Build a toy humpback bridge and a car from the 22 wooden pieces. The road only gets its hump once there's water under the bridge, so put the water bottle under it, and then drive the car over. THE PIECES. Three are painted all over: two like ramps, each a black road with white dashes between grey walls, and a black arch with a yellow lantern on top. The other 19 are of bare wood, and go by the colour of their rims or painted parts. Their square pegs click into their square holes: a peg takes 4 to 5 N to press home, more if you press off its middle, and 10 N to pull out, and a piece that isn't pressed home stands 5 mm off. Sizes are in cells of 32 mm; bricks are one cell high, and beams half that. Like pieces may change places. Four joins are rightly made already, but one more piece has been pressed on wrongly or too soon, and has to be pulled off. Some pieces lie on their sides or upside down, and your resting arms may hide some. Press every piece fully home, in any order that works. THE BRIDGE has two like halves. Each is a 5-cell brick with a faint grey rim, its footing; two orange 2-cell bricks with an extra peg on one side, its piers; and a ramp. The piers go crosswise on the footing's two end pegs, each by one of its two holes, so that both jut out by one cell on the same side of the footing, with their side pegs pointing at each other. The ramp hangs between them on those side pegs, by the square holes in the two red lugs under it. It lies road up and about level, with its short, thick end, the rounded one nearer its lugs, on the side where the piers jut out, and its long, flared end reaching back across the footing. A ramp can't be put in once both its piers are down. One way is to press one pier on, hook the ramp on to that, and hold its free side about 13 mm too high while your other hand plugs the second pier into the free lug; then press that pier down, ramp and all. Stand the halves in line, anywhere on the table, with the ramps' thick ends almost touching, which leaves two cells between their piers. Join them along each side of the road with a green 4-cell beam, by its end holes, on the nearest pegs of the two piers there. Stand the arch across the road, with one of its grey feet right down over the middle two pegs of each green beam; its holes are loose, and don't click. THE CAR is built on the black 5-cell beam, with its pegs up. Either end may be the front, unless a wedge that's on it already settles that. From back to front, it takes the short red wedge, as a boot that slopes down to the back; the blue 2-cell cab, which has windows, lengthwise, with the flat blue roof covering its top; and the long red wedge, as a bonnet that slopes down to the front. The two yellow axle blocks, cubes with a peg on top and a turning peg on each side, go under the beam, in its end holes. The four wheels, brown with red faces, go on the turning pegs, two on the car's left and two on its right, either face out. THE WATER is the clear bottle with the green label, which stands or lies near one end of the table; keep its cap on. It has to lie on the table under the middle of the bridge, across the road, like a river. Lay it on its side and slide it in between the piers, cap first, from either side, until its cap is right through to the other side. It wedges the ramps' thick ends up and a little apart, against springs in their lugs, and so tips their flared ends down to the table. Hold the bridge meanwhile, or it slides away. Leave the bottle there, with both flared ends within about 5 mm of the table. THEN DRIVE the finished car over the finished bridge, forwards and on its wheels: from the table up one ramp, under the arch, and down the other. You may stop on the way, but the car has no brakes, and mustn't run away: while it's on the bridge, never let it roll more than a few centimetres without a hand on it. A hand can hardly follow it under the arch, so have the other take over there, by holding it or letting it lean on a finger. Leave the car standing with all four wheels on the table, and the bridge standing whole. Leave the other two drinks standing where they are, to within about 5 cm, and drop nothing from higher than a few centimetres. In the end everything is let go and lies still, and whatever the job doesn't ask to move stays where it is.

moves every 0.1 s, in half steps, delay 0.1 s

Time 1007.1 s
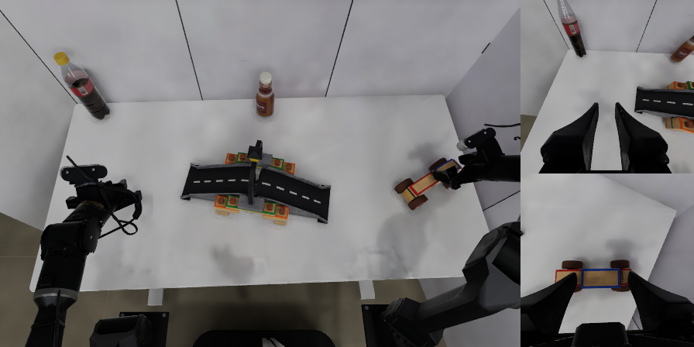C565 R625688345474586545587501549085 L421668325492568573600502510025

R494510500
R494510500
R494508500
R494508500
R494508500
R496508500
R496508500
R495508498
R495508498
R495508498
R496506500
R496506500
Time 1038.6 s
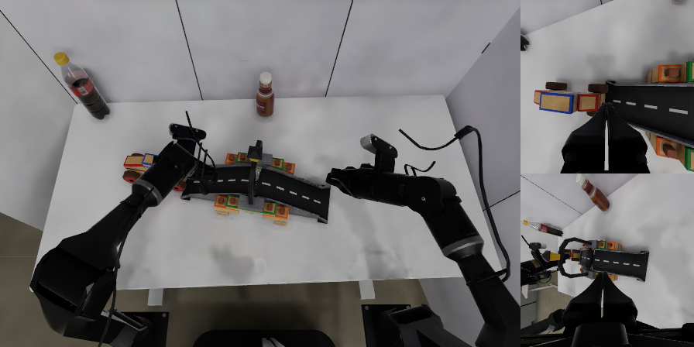C565 R541663325445571545579562498000 L455690345486591540597521487000

L502532504
L497526503
L495524504
L493526505502500504500
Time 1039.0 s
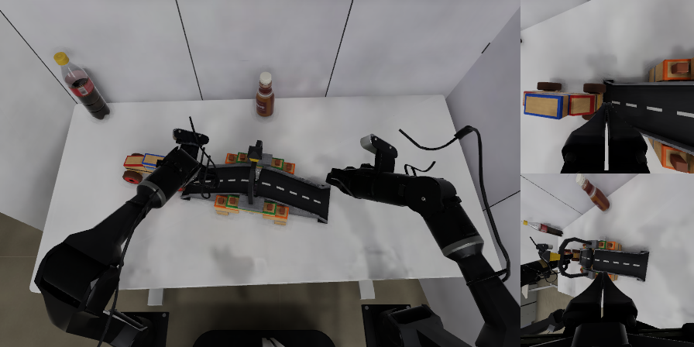C565 R541663325445571545579562498000 L456694345486591540597522486000

L491526506
L489526505
L489526505
L491522504
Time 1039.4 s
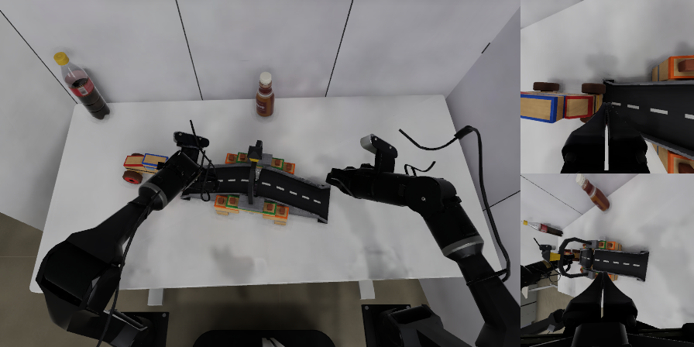C565 R541663325445571545579562498000 L455697346485590541596522486000

L491516504
L493512503
L493510505
L493510503
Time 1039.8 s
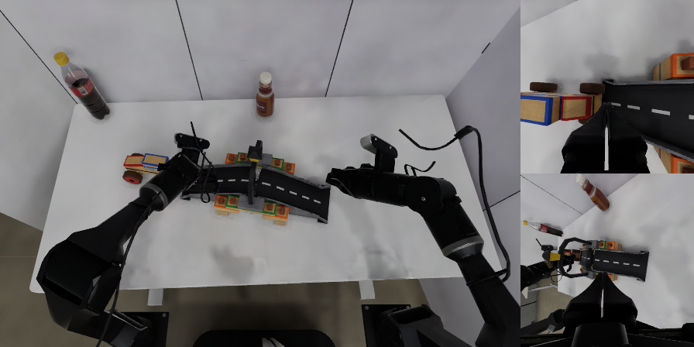C565 R541663325445571545579562498000 L455698346485590541596522485000

L493510503
L493508503
L493508503
L493508503
L493508503
L493508503
L493508503
L497504503
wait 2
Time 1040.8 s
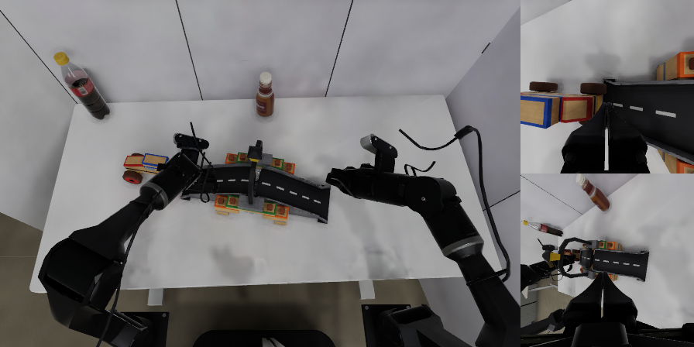C565 R541663325445571545579562498000 L454699346484590540596523486000

L493498503
L486496503
L478498505
L474500506
L467500505
